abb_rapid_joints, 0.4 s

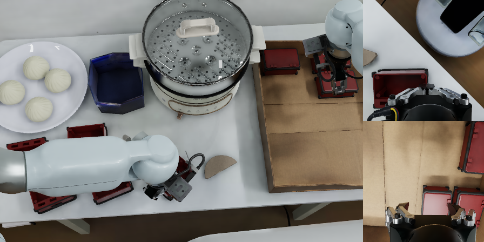R joints 24 52 -88 48 10 -11 -64, 601 -450 93, 2 -23 -97, 100 2 2, 82. L joints -10 -61 80 -102 10 33 63, 340 49 32, 1 0 -100, -71 71 -1, 3. Camera 91 18 1094, 39 -3 -92, -8 -100 0
T_ROB_R: MoveAbsJ [24.1,51.6,-88.4,48.2,9.5,-11.2,-64.0], vmax, fine, tool0;
T_ROB_R: g_MoveTo 82.5;
T_ROB_L: MoveAbsJ [-9.9,-61.1,79.7,-101.9,9.6,33.4,63.2], vmax, fine, tool0;
T_ROB_L: g_MoveTo 2.6;

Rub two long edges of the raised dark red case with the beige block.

T_ROB_R: MoveAbsJ [31.5,40.5,-87.5,76.0,9.5,-17.2,-65.3], vmax, fine, tool0;
T_ROB_R: g_MoveTo 63.1;
T_ROB_L: MoveAbsJ [-11.9,-59.1,76.3,-105.7,10.0,33.4,68.2], vmax, fine, tool0;
T_ROB_L: g_MoveTo 0.0;
